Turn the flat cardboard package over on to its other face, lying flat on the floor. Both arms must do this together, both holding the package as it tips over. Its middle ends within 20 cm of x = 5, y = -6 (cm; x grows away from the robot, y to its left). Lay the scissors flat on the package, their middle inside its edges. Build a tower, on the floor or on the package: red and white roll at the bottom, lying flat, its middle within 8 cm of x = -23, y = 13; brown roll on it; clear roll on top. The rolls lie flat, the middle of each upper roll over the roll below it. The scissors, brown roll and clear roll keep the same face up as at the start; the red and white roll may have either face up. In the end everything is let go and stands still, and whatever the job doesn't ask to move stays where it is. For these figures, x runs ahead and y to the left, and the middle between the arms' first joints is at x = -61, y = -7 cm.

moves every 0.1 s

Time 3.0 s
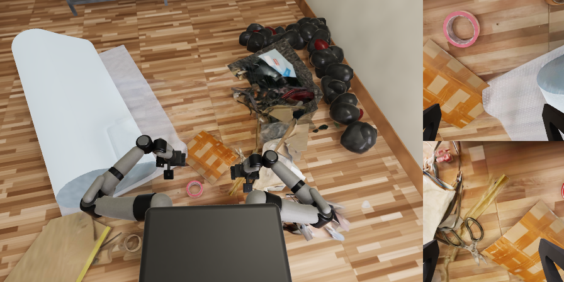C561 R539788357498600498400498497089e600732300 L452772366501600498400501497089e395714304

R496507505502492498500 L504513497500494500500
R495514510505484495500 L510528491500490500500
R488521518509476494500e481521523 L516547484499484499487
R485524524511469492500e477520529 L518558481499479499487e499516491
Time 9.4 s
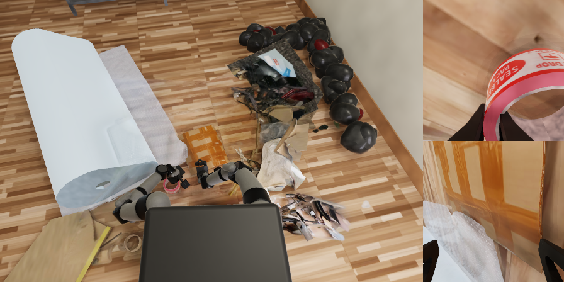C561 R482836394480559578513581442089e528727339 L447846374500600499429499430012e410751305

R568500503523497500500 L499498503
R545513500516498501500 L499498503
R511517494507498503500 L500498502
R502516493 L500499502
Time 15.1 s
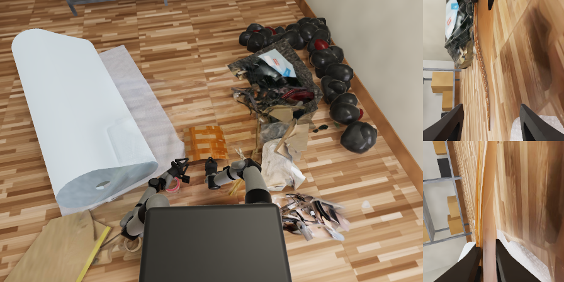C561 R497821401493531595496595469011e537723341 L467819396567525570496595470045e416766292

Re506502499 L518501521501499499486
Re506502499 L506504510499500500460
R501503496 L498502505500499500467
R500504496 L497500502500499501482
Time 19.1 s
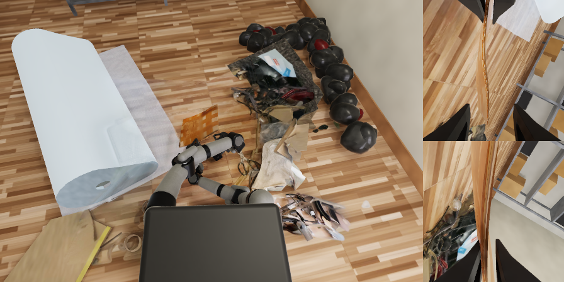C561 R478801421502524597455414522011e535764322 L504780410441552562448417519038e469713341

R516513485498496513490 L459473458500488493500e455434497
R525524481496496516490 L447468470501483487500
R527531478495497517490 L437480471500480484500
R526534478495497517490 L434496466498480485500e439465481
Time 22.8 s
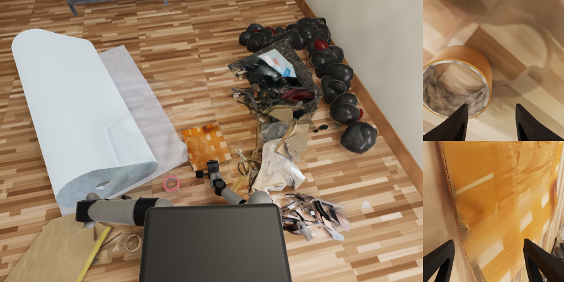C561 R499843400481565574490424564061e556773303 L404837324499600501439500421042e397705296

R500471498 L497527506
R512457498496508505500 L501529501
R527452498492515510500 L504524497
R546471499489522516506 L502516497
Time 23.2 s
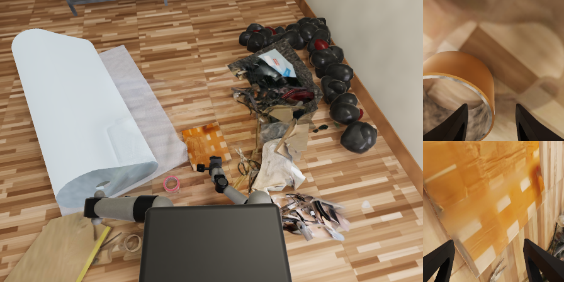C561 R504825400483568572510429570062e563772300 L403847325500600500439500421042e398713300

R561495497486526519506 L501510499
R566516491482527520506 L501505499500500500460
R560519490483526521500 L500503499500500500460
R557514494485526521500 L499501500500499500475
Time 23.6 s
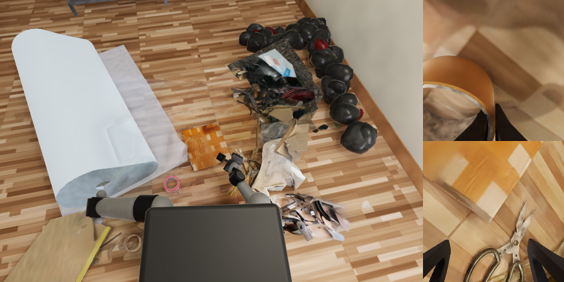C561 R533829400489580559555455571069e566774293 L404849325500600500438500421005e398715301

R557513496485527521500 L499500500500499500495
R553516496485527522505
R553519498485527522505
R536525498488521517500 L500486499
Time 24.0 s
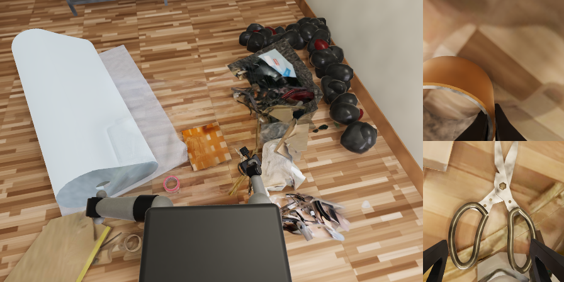C561 R557836399486588545587489548073e562776294 L404848325500600500439500421005e398714300

R517524501492515513500 L499472499
R499518502496507509500 L501452507
R498512502499502503500 L502442510
R499504502 L518453526
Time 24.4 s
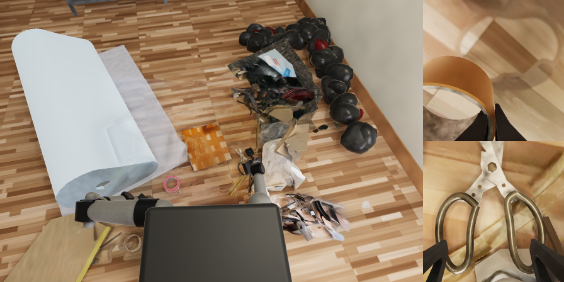C561 R559844399482589541592500540073e559777297 L406831329500600501439501421005e397702296

R500500502 L530470539
R500499502 L543486543
R500499502 L549494547
R500499502 L545498547e508518526
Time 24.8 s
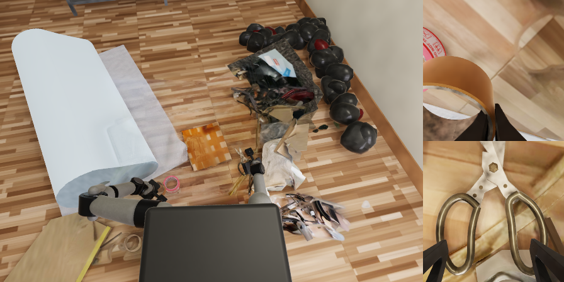C561 R559844399481589541592501540073e559777297 L421825348500600502439501421005e399701302

R501499502 L545501544e510521526
L534509529
L525515517
L509520504
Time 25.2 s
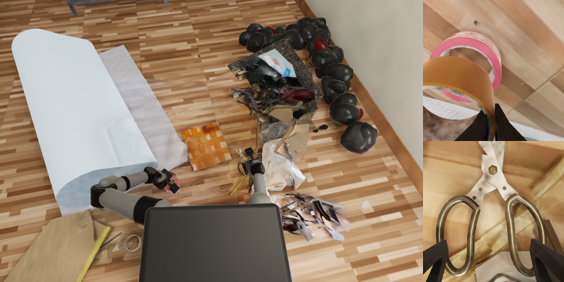C561 R559843399481589541592501540073e559777298 L434828361501600502438502421005e403709310

L501521499
L500516499
L501511499
L502505501
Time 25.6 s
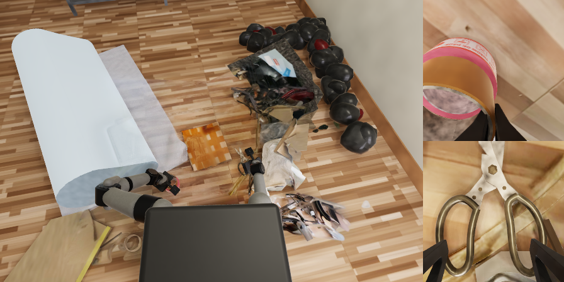C561 R559843399481589541592501540073e559777298 L433834360500600499439500421005e404714312

L500501502
L499499503
L499499503
L499499502
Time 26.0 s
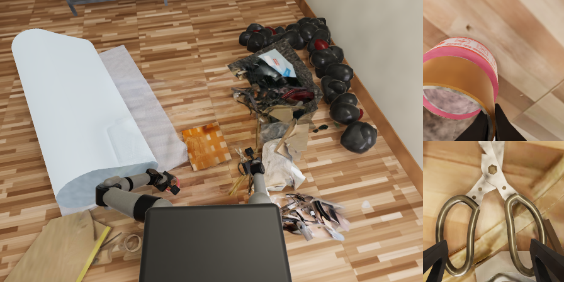C561 R559843399481589541592501540073e559777298 L433834360500600500439500421005e404714312

hold
hold
R499507503 L500503501
R499515506 L500507502
R499517505 L500507501
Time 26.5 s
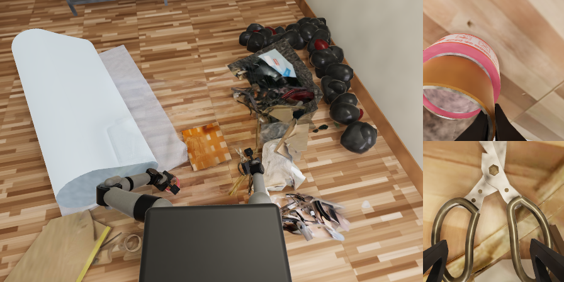C561 R558847400480589541591501541073e557776299 L433835361500600500439500421005e405715313

R500514504 L501507498
R502509503 L501504499499501500532
R502507502 L501502499500501500532
R502504501 L501500500500500500524
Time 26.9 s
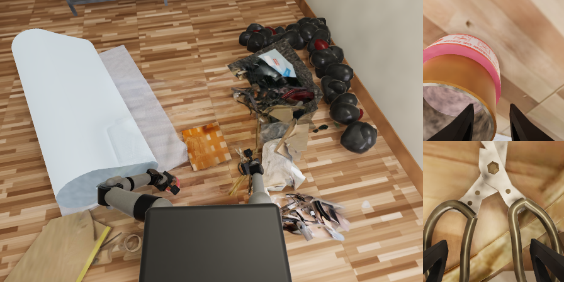C561 R558852401480589541591502540073e556776302 L433837361499600501439500421033e405716313

R502503500 L501500498499500500505
R502502501 L501486498
R502502500 L501472498
R502501501500500499460 L489464483
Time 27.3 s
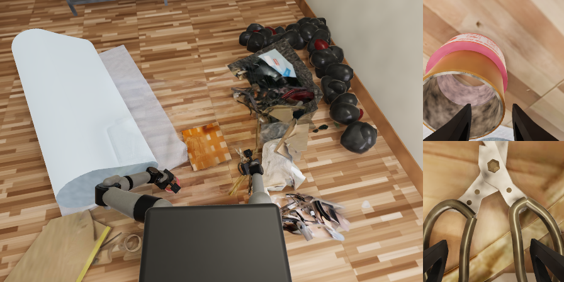C561 R558853401480589541592502540073e555776302 L434832363501600502438502421036e404713312

R502500501500500499460 L476465464
R502500500500500499460 L467483447
R501500500500500499460 L465495446
R501496500500500499460 L467502444500499500505
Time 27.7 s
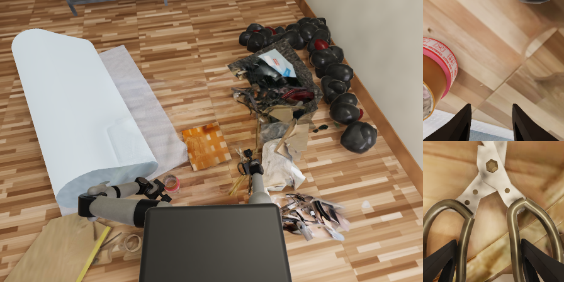C561 R558853401480589541591502540056e555776303 L423824342500600501438500421036e398700298

R501492500500500499460 L468503443500499500505
R499492508 L468503445
R497493516 L470503444
R489474523 L471504443
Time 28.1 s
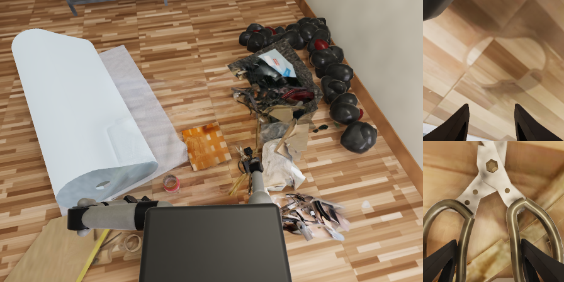C561 R558851404481589541592501540056e555775305 L412825323499600502438501421040e396695288

R479455526 L472504441
R461459527503500501490 L472508440
R448473523504500501490 L470512442
R437491513 L478518457498499501505
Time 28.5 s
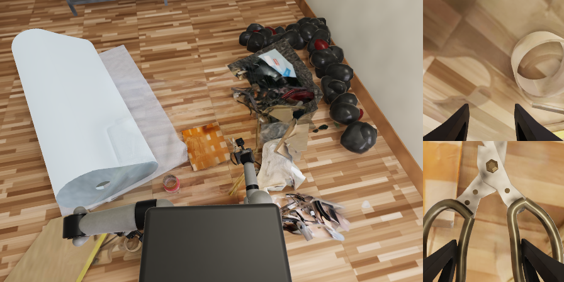C561 R545837413482588543592500540056e551773310 L403828300500600502438502421040e396694281

R437499509501501502490 L488523473498499500505e495519504
R440499510 L499520488e496519506
R439499510501501501490 L500514491
R437499511502500502490 L499507491
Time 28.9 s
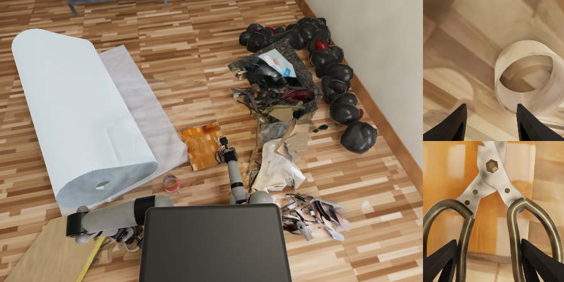C561 R518838415481588544593501538056e535773314 L400836294500600501438501421044e394700283

R438499513503501502490 L499503495
R452505511 L501501498
R465510509
R487511506 L500500498
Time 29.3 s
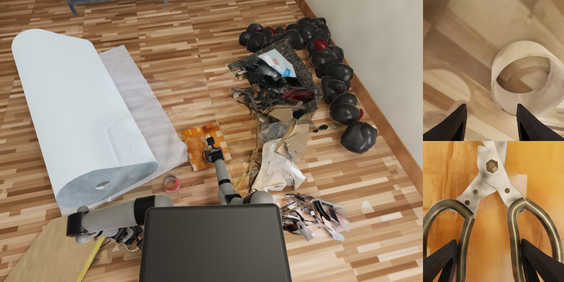C561 R500842417480587545593502538056e524769319 L400836294500600501438500421044e394701283

R497510503 L500500498
R500505503
R500497505
R499495504
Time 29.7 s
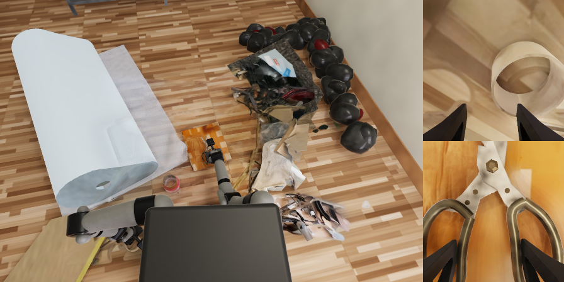C561 R500845417480587545593502537056e523768320 L400836294500600501439501421044e394701283

R500497502
R500498501
hold
hold
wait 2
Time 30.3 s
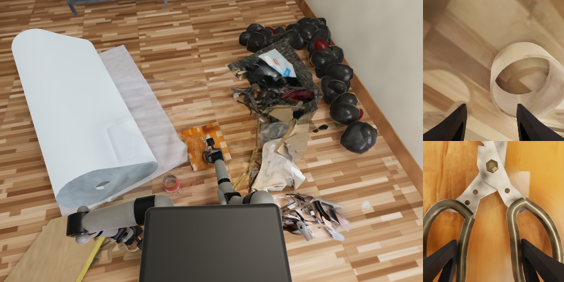C561 R500845418480587546593502537056e523767320 L400836293500600500439500421044e394702284

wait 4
R500504500 L499514500
R500506500 L498527501
R499506500 L503529501
R499504501 L506524505
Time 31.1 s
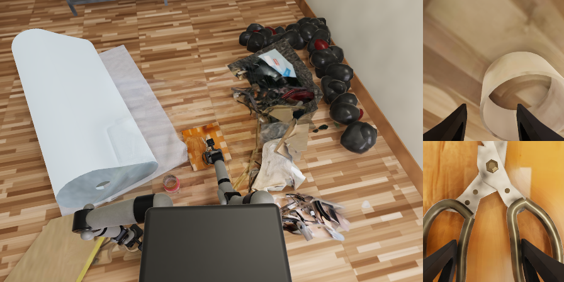C561 R500847417481587545593501537056e523767321 L399845292500600499439499421044e394709288

R498500503501500500520 L503516504
R499498503501500500520 L501510502
R498499501500500501517 L502505503501500500460
L501503505501500500460
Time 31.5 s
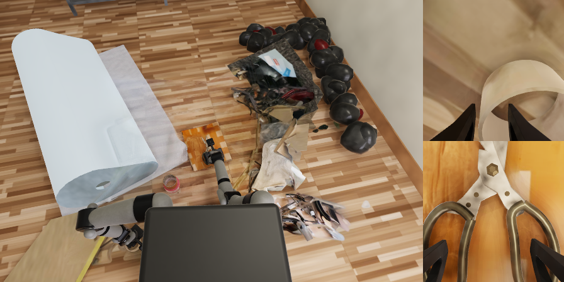C561 R500847418481587546593500537074e523767321 L399849291500600499439499421018e394713289

R500492497 L501501506501500500473
R501482494 L501501505501500500493
R511467482499497499500 L501501504
R524462467496495496500 L501500504
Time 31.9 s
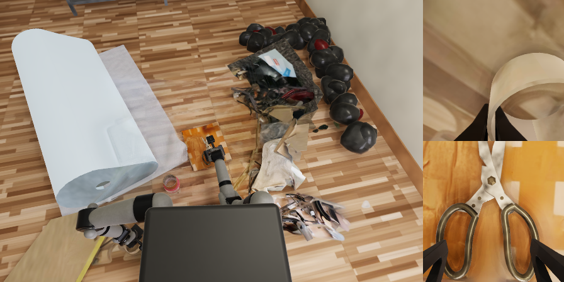C561 R501836417481586548592499539074e525771316 L399849291500600499439499421006e394713289

R540474454491489490500 L501485505
R548485448487483486500 L500469505
R557487449487481483500 L502451516
R559482453488481482500 L505443519
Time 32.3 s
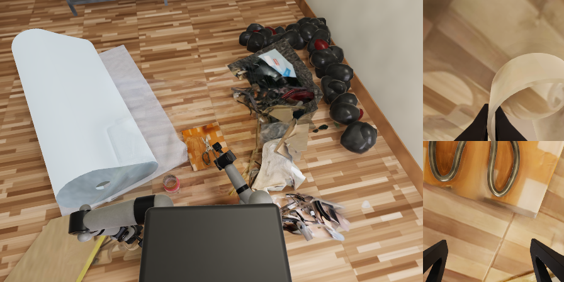C561 R520825396490595529578489561074e554771310 L401836296501600500439500420006e394702285

R546484464491485486500 L518453541
R537488473493489490500 L525468554
R520495484495495495500 L535479556
R507500493497499498500 L539481558
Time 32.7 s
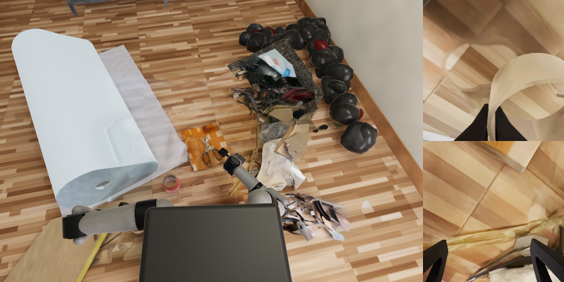C561 R532821388499597522568484572074e571761312 L411823317499600500440500420006e395693283

R500501498 L538482557
R500501498 L537483556
R499502496 L537485556
R499502496 L538486557
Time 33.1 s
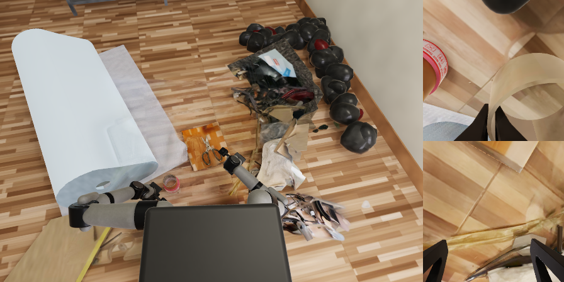C561 R532820388499597522568484572074e571761312 L425817341501600501440501420006e397697293

R499502497 L538490557e506521531
R499501498 L535494557e508525533
L534501552
L536506548
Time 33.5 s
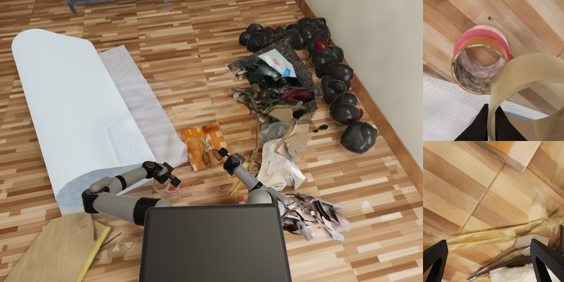C561 R531820387499598521568485572074e571761312 L438814367500600502440501420006e400705306

L530510539
L524513529
L510519509
L502523497
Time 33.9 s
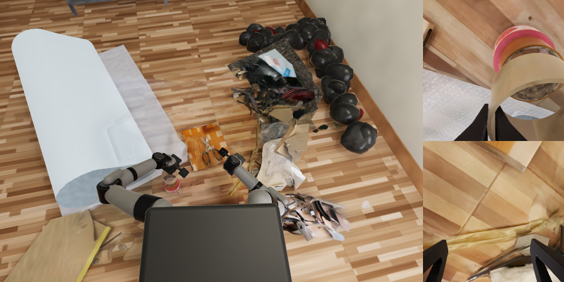C561 R531820387499598521568485572074e571761312 L446819378501600501440501420006e406714316

L499518496
L498513498
L501506500
hold
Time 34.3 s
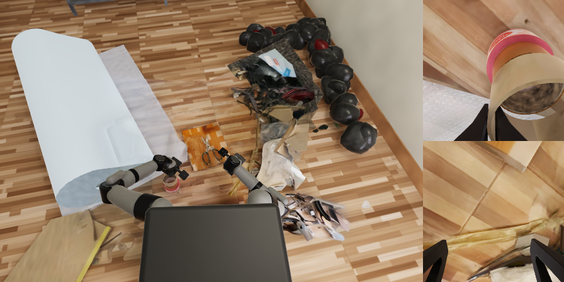C561 R531820387499598521568485572074e571761312 L445823377500600500440500420006e406717317

hold
hold
hold
hold
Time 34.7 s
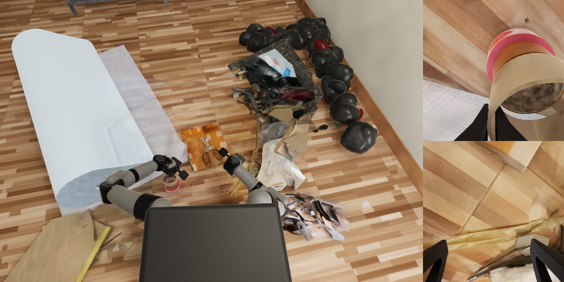C561 R531820387499598521568485572074e571761312 L445823377500600500439500420006e406717317

hold
L498503500
L497507500
L498508500
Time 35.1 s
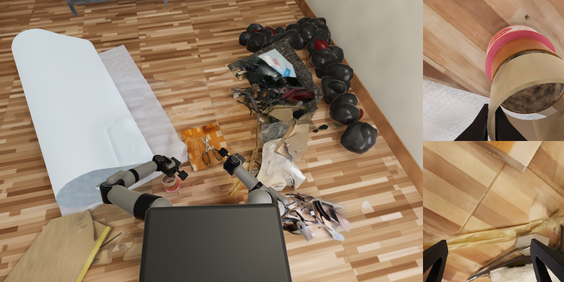C561 R531820387499598521568485572074e571761312 L444825377500600500440500420006e407718317

L502507499
L503503500500501500532
L502501500500501500532
L500501499500500500523
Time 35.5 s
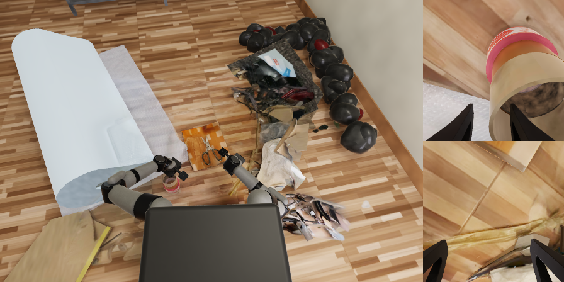C561 R531820387499598521568485572074e571761312 L444826377500600500439500421034e407719317

L500501499500500500505
hold
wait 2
L500490499
L500480499
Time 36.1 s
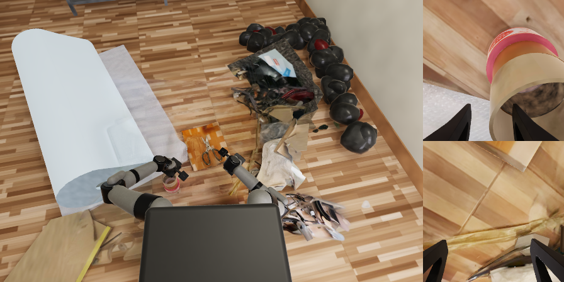C561 R531820387499598521568485572074e571761312 L445824377500600501439501421036e406717316

L495463497
L489453493
L476458482
L468466473
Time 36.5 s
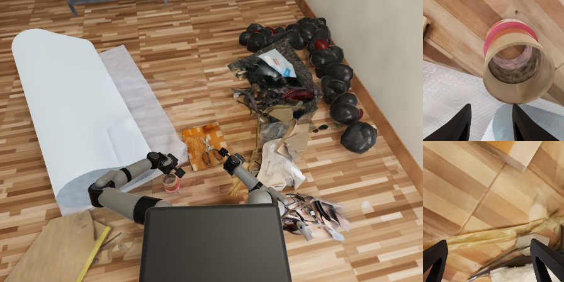C561 R531820387499598521568485572074e571761312 L442809376501600503438502421036e402707311

L470477473
L478483479
L492490490
L500495496
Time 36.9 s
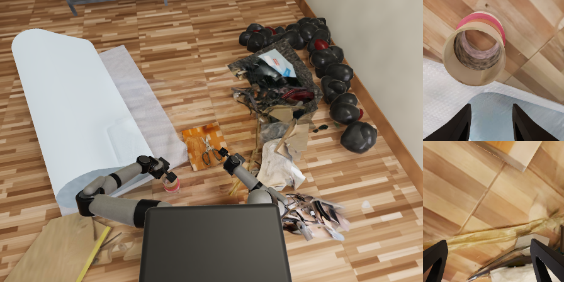C561 R531820387499598521568485572074e571761312 L432803367498600501439500421036e398698302

L502499498
L503500498
L502500499
hold
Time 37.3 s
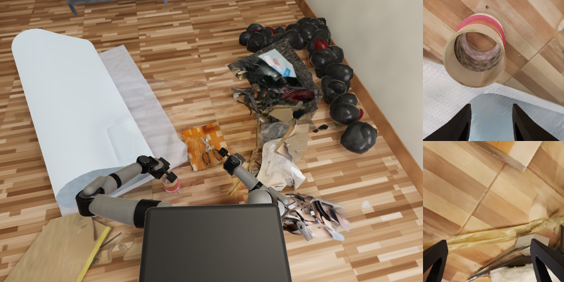C561 R531820387499598521568485572074e571761312 L432803366499600501439500421036e398698302

hold
hold
hold
hold
